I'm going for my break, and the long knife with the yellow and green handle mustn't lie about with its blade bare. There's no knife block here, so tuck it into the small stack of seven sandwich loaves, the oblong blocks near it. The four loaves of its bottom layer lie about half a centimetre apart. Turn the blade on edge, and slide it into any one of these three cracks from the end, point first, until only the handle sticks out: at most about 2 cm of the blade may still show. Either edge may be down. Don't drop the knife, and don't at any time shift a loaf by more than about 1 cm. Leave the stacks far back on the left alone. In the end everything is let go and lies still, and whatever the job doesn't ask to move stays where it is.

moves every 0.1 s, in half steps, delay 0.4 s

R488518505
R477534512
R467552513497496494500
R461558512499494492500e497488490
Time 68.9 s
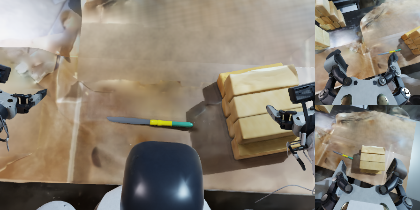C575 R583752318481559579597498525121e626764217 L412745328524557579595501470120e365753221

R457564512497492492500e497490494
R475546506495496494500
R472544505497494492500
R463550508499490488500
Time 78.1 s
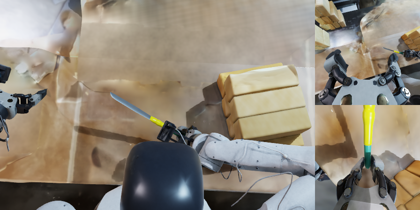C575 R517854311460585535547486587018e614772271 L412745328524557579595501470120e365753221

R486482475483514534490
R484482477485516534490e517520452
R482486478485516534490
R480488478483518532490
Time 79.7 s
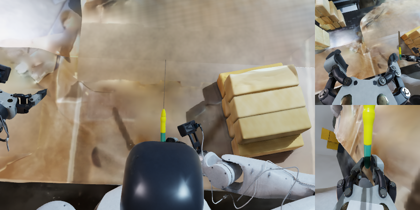C575 R501844302424548544564569535018e621786254 L412745328524557579595501470120e365753221

R478512520483530516490
R480516522483532516490
R478518524485532515490e461564510
R478520526487534513490e455568508
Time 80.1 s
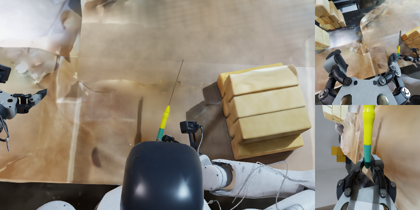C575 R498845306430545556560579512018e617794259 L412745328524557579595501470120e365753221

R479524530487536513490
R477526530487534513490
R477526534487534511490
R479526536487536509490
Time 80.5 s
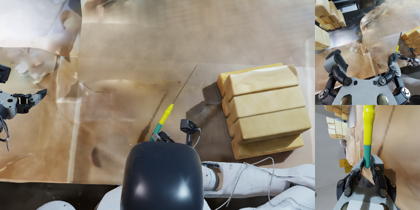C575 R494848312440544567551585490018e610804263 L412745328524557579595501470120e365753221

R478526540489538509490
R478528542491538507490
R478530544488536503490
R478528544488536501490
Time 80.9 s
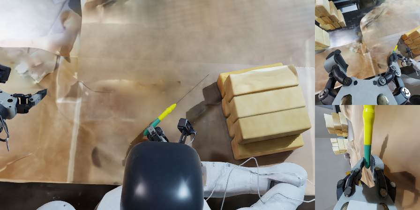C575 R491854319456547577539587470018e598817265 L412745328524557579595501470120e365753221

R485516530494522501490e438536484
R486514523496518498490e446530479
R492518525494522497490
R488514523494518497490
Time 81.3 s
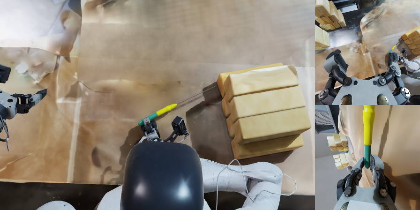C575 R487859328477552582526585454018e582826266 L412745328524557579595501470120e365753221

R492510521494514499490
R497506512496508498490e468516479
R497504510498508498490e469520473
R497510506496510498490
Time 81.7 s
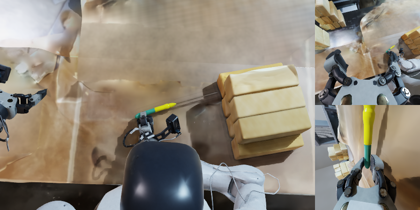C575 R485862334490555583520583448018e569832265 L412745328524557579595501470120e365753221

R497508508496508498490
R497506510498508498490
R497504510498508498490e468512479
R497502508498506498490e465514473
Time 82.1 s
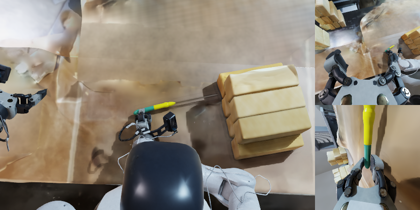C575 R484863337496557582518581444017e562834262 L412745328524557579595501470120e365753221

R496508504496506498490
R498506504
hold
hold
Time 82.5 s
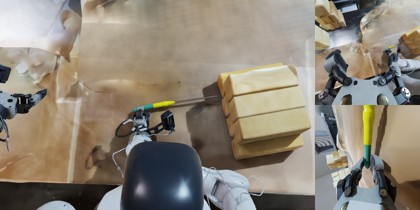C575 R483864339502558581516580443017e557835261 L412745328524557579595501470120e365753221

hold
hold
R504500500498500500490
R510500499496500500490
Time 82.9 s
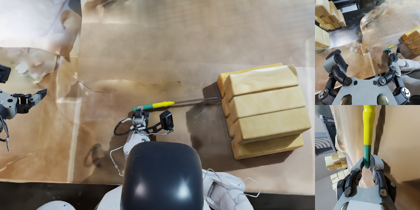C575 R483865339504559581516579441017e554836259 L412745328524557579595501470120e365753221

R512500499494500499490
R512502499494500499490e489512473
R508500499e485514465
R506506495
R508504497
R510500499
